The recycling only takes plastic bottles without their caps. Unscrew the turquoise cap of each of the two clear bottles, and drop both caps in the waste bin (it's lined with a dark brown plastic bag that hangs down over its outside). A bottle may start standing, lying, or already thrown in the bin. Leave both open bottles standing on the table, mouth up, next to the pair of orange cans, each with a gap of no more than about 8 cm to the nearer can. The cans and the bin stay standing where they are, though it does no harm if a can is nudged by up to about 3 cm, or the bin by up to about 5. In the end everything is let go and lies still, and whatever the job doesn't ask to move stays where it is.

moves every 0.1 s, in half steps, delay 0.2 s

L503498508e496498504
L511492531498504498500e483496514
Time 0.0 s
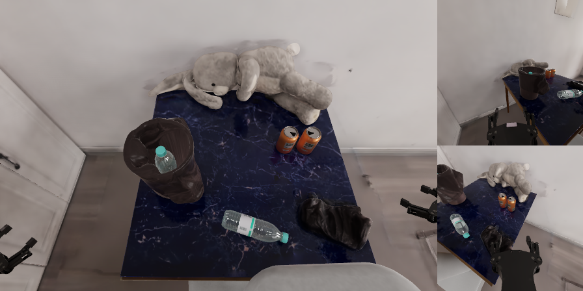C559 R625644298463557574589499546071e623639183 L381643275536524590593502463071e419624166

L524484565494510495500e465490531
L541474594492514497500e449484547
L559470616490516497500e442478563
L580470628486520499500e436472576
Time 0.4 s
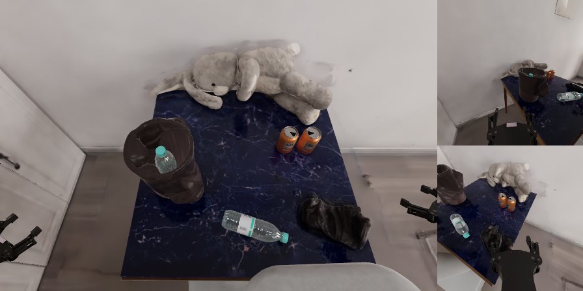C559 R625644298463557574589499546071e623639183 L384641284539525588592499460071e415622170

L600472632482522502500e435464590
L618476628479524506500e440454601
L633486616475524510500e447448607
L641498600472524517500e457442612
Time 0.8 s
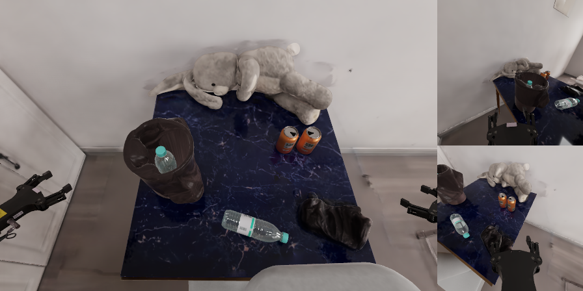C559 R625644298463557574589499546071e623639183 L400636309550535579586493449071e403616186

L641508580472524523500e469438613
L635514559473522526500e483436609
L623522538473520530500e494438602
L608530523475518532500e503440593
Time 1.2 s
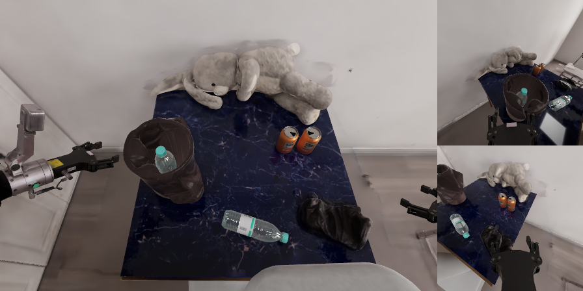C559 R625644298463557574589499546071e623639183 L426636328554556562579491439071e395604208

L587522513481516530500e510442579
L566518504487512527500e512454561
L546516499490508521500e512466543
L526510497495506514500e507480527
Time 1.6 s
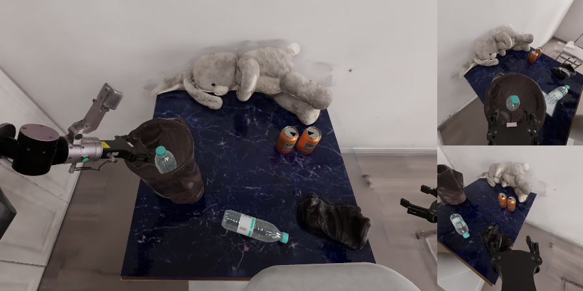C559 R625644298463557574589499546071e623639183 L446642333546576546573497432071e395593225

L510504499497504506500e503492510
hold
hold
hold
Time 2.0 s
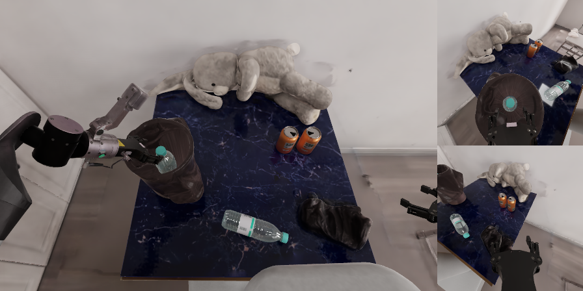C559 R625644298463557574589499546071e623639183 L451643332542581541571500429071e397589230

hold
L504520504500500500477
L505536507500500500477
L506540503500500500485
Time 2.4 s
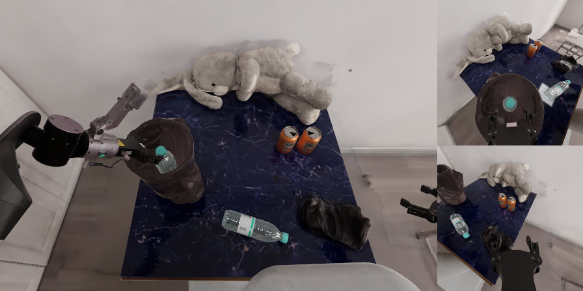C559 R625644298463557574589499546071e623639183 L451644333542581542571500429067e397589231

L508532505
L512524505
L512520505
L506514505
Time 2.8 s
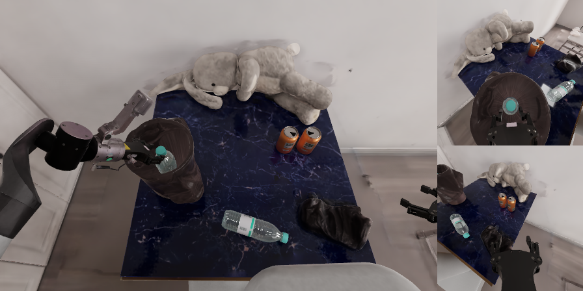C559 R625644298463557574589499546071e623639183 L452650334542581542571500429049e397590232

L504512504
L504510504
L504512502
L504512504
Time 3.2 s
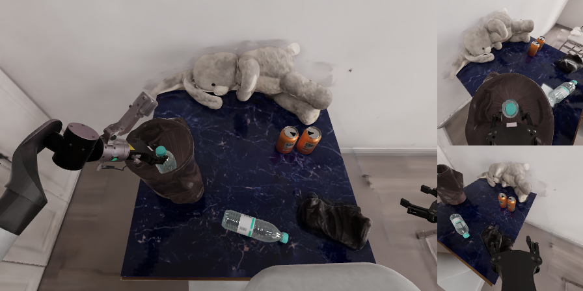C559 R625644298463557574589499546071e623639183 L454652335542581542571500429049e397590234

L504512504
L504512504
L502508502
L500504500
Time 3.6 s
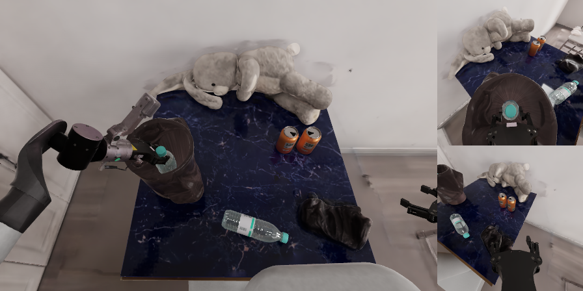C559 R625644298463557574589499546071e623639183 L455654336542581542571500429049e398590235

hold
hold
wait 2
L500500500500500500460
L500500500500500500460
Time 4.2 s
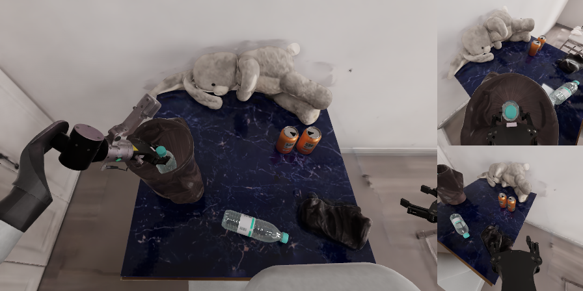C559 R625644298463557574589499546071e623639183 L455655336542581542571500429049e398590236

L500500500500500500464
L500500500500500500471
L500500500500500500471
L500500500500500500471
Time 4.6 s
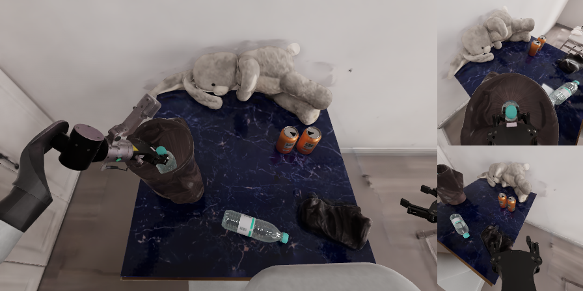C559 R625644298463557574589499546071e623639183 L455655336542581542571500429030e398590236

L500476500
L500450500
L502456504
L502480504
L502496500
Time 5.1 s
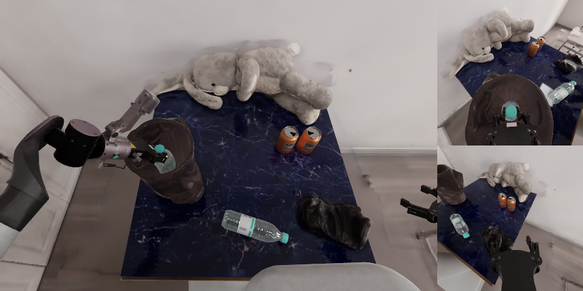C559 R625644298463557574589499546071e623639183 L454650336541581541571500429030e398589236

L502496500
L502496500
L502496500
hold
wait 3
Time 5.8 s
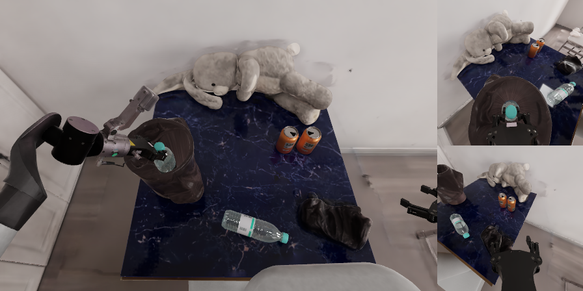C559 R625644298463557574589499546071e623639183 L455649336541581542571500429030e398589234

hold
L498482498504500498490e497502490
L495436493517504494490e490508461
L492380483535508489490e481520424
L493338467550512487490e480542400
L501324446556516487490e486566394
L507328432559516490490e495584405
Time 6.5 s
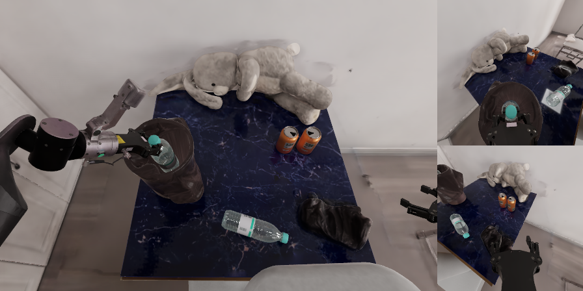C559 R625644298463557574589499546071e623639183 L454632333547571552568509427030e396592225

L511352427557516494490e504588422
L513392433547512497490e509582449
L512430455530508497490e508560477
L506472480512504499490e505526492
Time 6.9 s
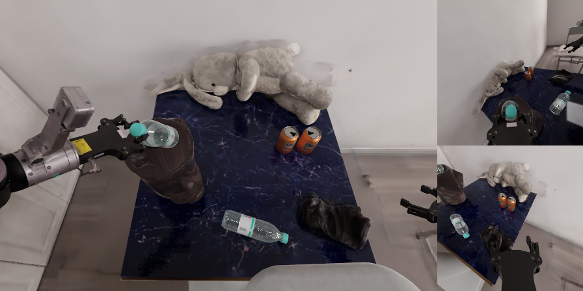C559 R625644298463557574589499546071e623639183 L456601320558545568560534427030e395606208

L500494496
hold
hold
hold
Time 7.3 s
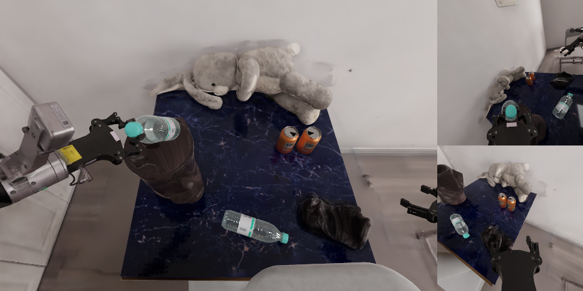C559 R625644298463557573589499546071e623640183 L457595316560538571558540429030e396612206

R498502502e500502502
R495504508502500502500e499508506
R488508517504498504500e497516512
R481512526505496507500e496524518
R473514533509496511500e493530525
R464514543511494511500e491538531
R455514550511492513500e492542541
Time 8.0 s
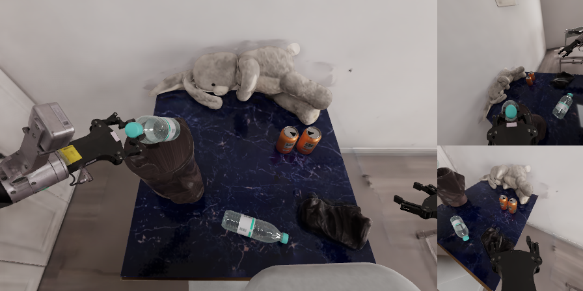C559 R622646302459553574588501547071e622643186 L457595316560538571558540429030e396612206

R444512559513490515500e491544549
R431510566515488515500e489546555
R419504570517486514500e488546563
R404496575517482514500e485546571
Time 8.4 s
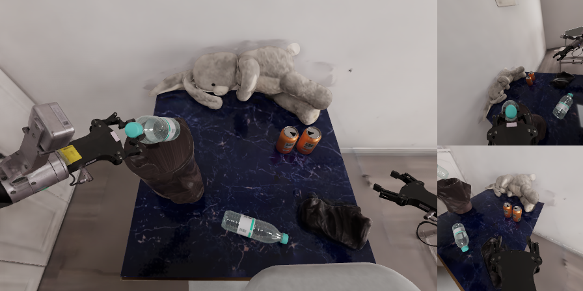C559 R612649313451543576585505553071e620651194 L457595316560538571558540429030e396612206

R392488576517480514500e484544579
R380478577519478512500e482540585
R368468573521476510500e481534589
R357458566523476508500e479528592
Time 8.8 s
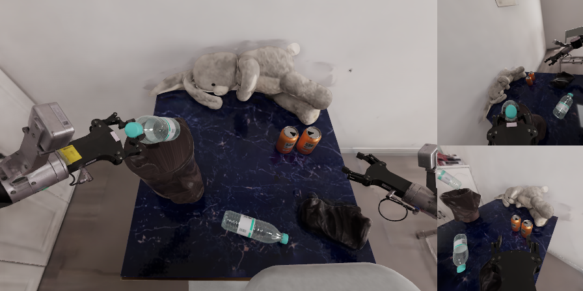C559 R593649328438530573577506563071e617660208 L457595316560538571558540429030e396612206

R347448559523474506500e478522596
R342442549524472504500e478514600
R340436537524472500500e478506602
R337432522526472499500e478498600
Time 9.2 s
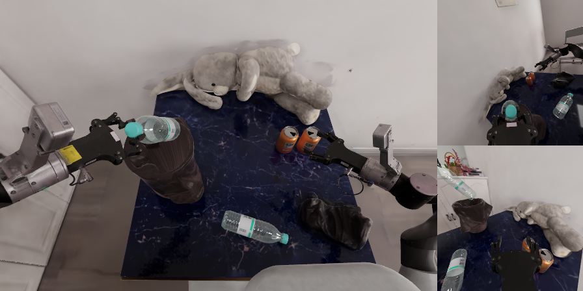C559 R564641340425516564565498576071e613665226 L457595316560538571558540429030e396612206

R338430510526472497500e478490598
R344436497527472493500e478482596
R349438485527472491500e481476593
R358444476527474491500e481470587
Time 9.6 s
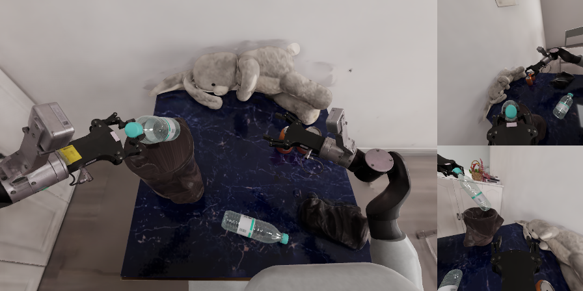C559 R531629345414507551549483585071e609664245 L457595316560538571558540429030e396612206

R368452469527476489500e482466581
R381462464527478487500e483464573
R393470463525480488500e483462567
R405478463523482488500e486462559
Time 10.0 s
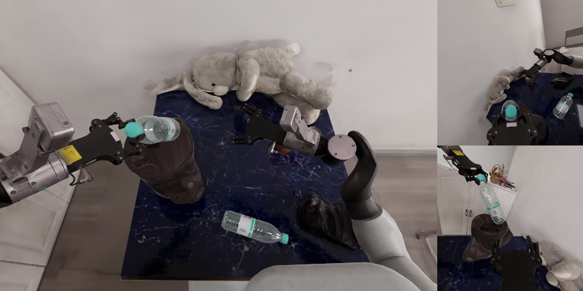C559 R504619340407506537532463587071e606658262 L457595316560538571558540429030e396612206

R419486464521486488500e487462551
R433488467519488488500e488466543
R445494470517488490500e491470535
R458496478513492493500e493474527
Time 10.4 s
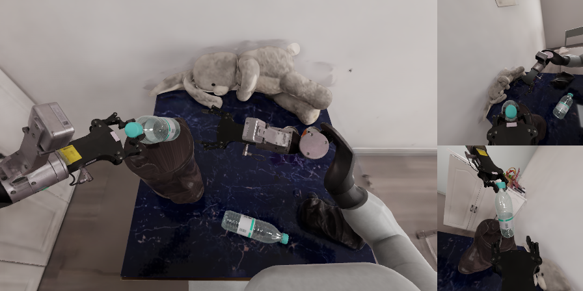C559 R485616332404509527519448583071e603651273 L457595316560538571558540429030e396612206

R471500485509494495500e496482520
R483500490506496497500e497488512
R492500497e497494506
hold
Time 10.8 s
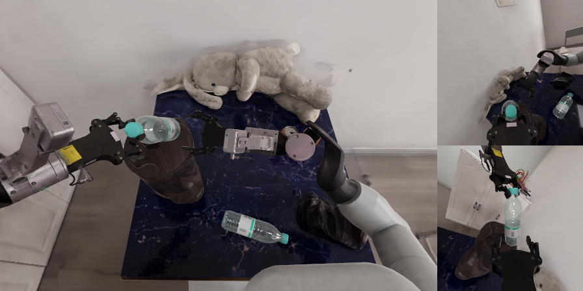C559 R478615328403511522511441580071e602647278 L457595316560538571558540429030e396612206

hold
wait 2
R488500501
R476500504
R471500505
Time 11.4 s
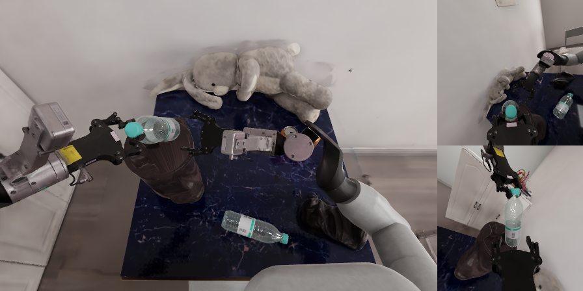C559 R477615328403512522511440579071e601646278 L457595316560538571558540429030e396612206

R476500504
R478502504
R478502504
R478502504
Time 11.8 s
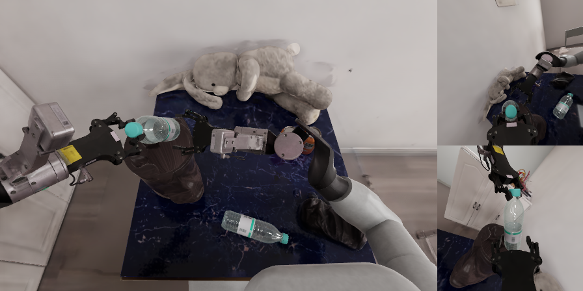C559 R472615329403512522511440579071e597646280 L457595316560538571558540429030e396612206

R480500504
R481500504
R484500502
R484500502
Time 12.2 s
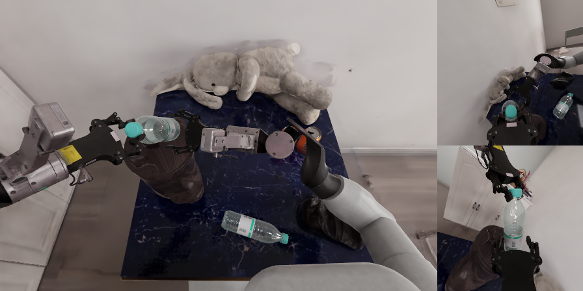C559 R468616330403512522511440579071e594646282 L457595316560538571558540429030e396612206

R486500503
R488500503
R490502501
R490502501
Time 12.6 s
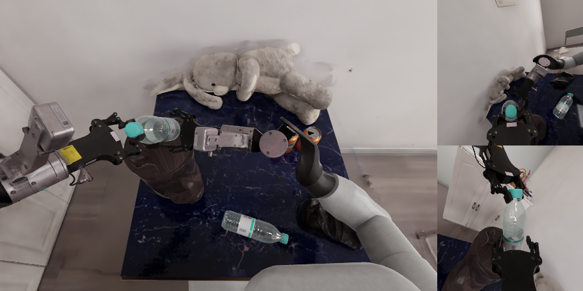C559 R465616330403512522511440579071e591645283 L457595316560538571558540429030e396612206

R492500501
R492500501
R492500501
R494500501
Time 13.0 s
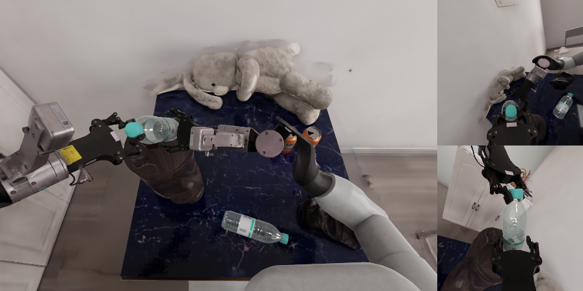C559 R463616331403512522511440579071e590645283 L457595316560538571558540429030e396612206

R494500501
R494500501
R494500499
R494500501
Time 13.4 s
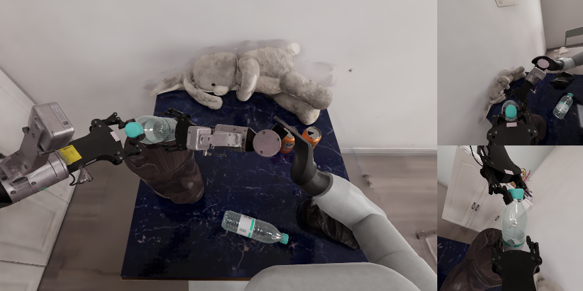C559 R462616331403512522511440579071e588645283 L457595316560538571558540429030e396612206

R494500501
R494500501
R494500501
R492500501
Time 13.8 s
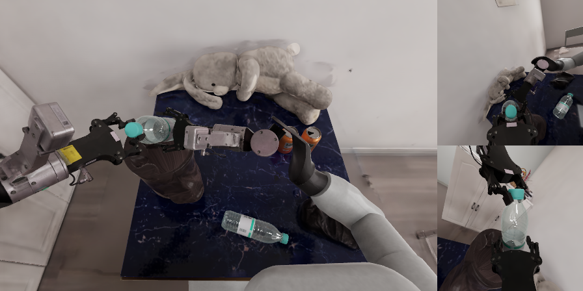C559 R460616331403512522511440579071e587645284 L457595316560538571558540429030e396612206

R492500501
R496500500
hold
hold
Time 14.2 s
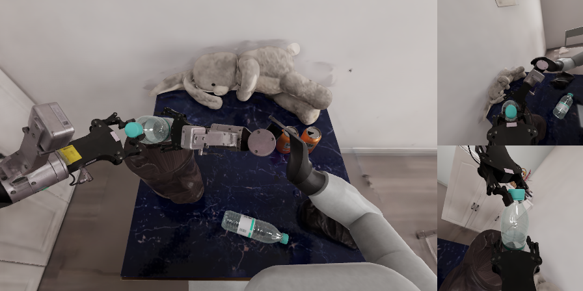C559 R459616331403512522511440579071e586645284 L457595316560538571558540429030e396612206

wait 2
R500500500500500500460
R500500500500500500460
R500500500500500500460
R500500500500500500460
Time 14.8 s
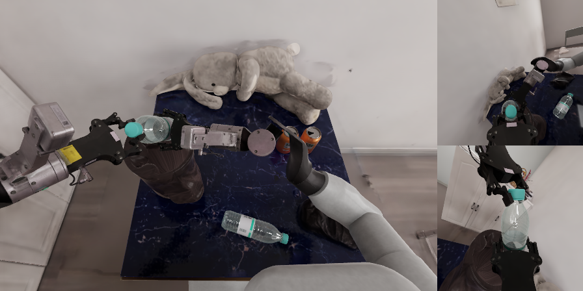C559 R459616331403512522511440579063e586644284 L457595316560538571558540429030e396612206

R500500500500500500460
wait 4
L500500500500500500540
L500500500500500500540
L500500500500500500536
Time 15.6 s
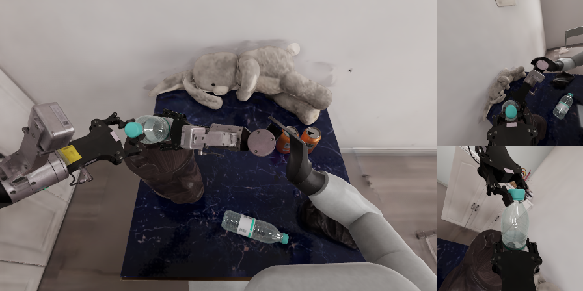C559 R459616332403512522511440579062e586644284 L457595316560538571558540429032e396612206

L500500500500500500517
hold
hold
hold
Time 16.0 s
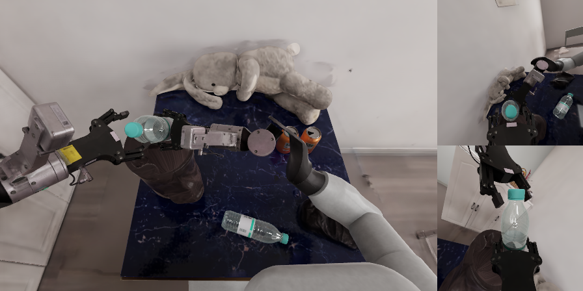C559 R459616332403512522511440579062e586644284 L457595316560538571558540429070e396612206

hold
L491494489
L484490480
L480484480
L483486484
L487488489
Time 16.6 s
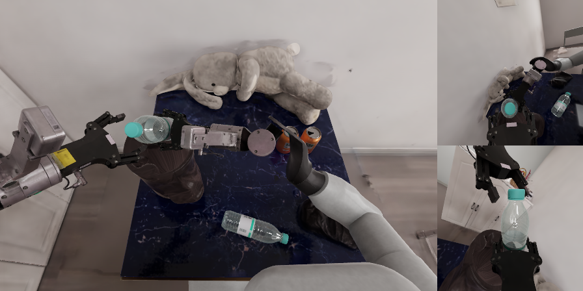C559 R459616332403512522511440579062e586644284 L455595314560538570558540429070e396614205

L489492491
L491492491
L491492493
L491492493
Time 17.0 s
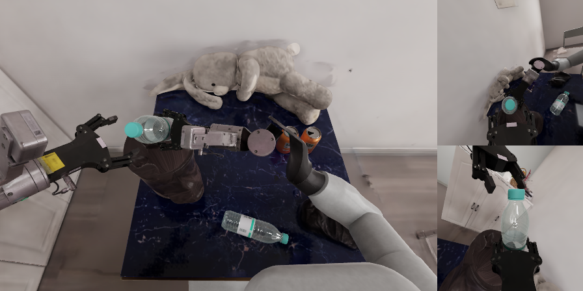C559 R459616332403512522511440579062e586644284 L453593311560538570558540429070e397616204

L491494493
L493494493
L496496498
hold
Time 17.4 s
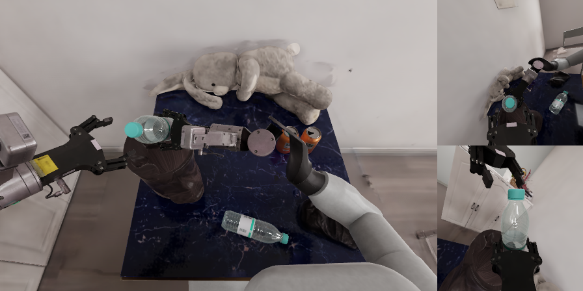C559 R459616332403512522511440579062e586644284 L451592309560538570558540429070e397617203

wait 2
R498506518507502495490e501488508
R498518562526504484490e501462526
R507530613545508472490e504430543
R526532645554510463490e507412547
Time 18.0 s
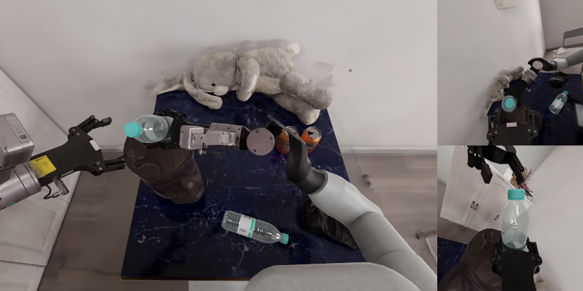C559 R458617334404513523510436576062e586642286 L451592309560538570558540429070e397617203

R542522643552508463490e506412541
R538508602535506475490e506438525
R521500548513504489490e503472510
R505498513
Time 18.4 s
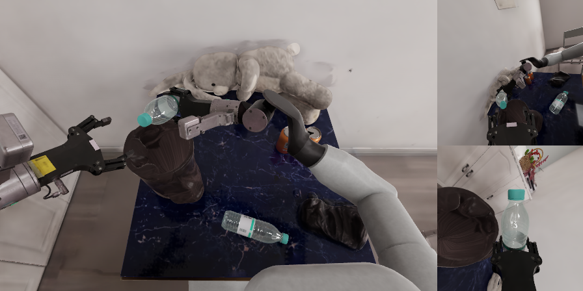C559 R463623359409525534495413549062e587628293 L451592309560538571558540429070e397617203

hold
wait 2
L495504506502498504500e500498498
L484514523505494515500e498488498
L474526542509490527500e496474498
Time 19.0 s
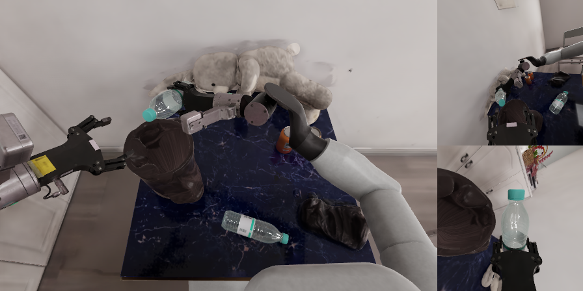C559 R465623363410526536493412547062e587625294 L451592310559538571558541430070e397617203

L468536557514490540500e494462499
L473544566517494550500e493456507
L487548569519500554500e492452517
L506548565519508554500e493454525
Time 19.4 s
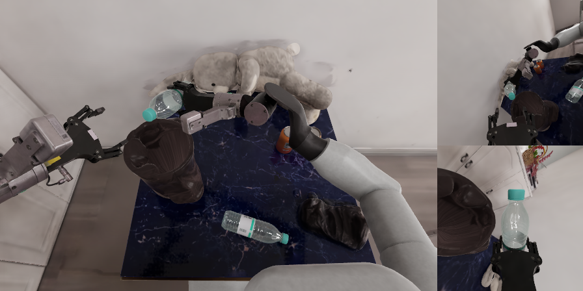C559 R465623363410526536493412547062e587625294 L444596320544542579552561440070e396612204

L526550561519516554500e493460533
L547550553519522548500e494468538
L563548538516528540500e496478538
L566546527513528531500e498486536
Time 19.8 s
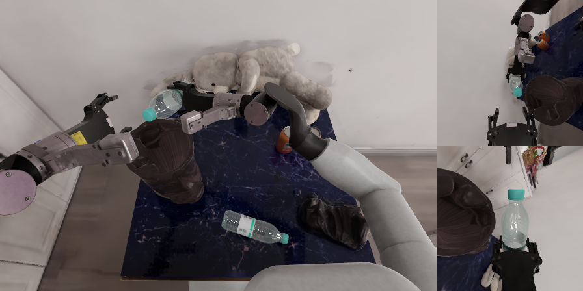C559 R465623363410526536493412547062e587625294 L444603334531542585519585451070e395603209

L557542518510522523500e499494528
L538530506505514513500e500500518
L518518500500506504500e499502508
L506510499
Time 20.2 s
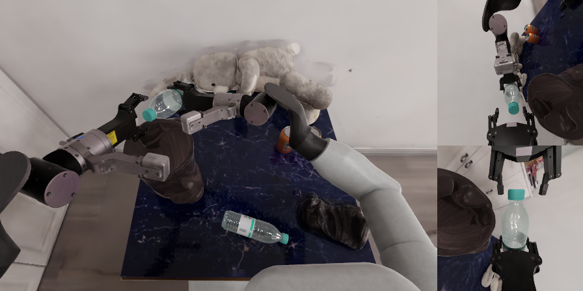C559 R465623363410526536493412547062e587625294 L455610339536540584493591460070e394600215

L504506498
L504504496
L504504496
L502504498
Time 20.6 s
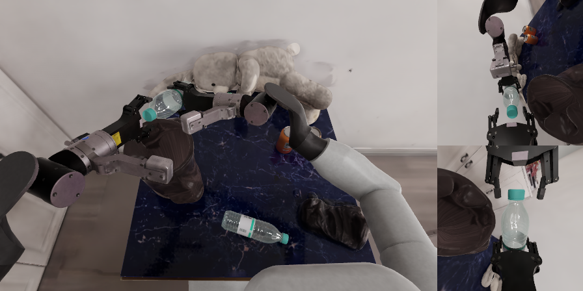C559 R465623363410526536493412547062e587625294 L456611339537540584491591460070e394600216

hold
hold
hold
hold
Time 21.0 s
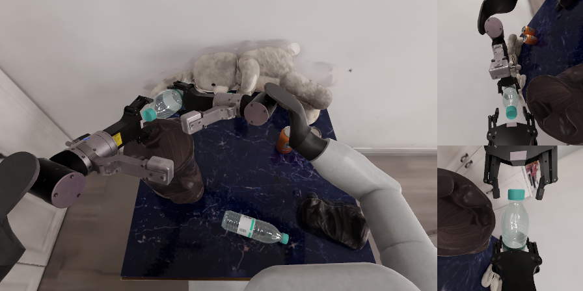C559 R465623363410526536493412547062e587625294 L456611339537541583491591460070e394600216

L496502500500502500460
L492502501500500500460
L488502503500498500460
L492502501500500500461
L494502501500500500470
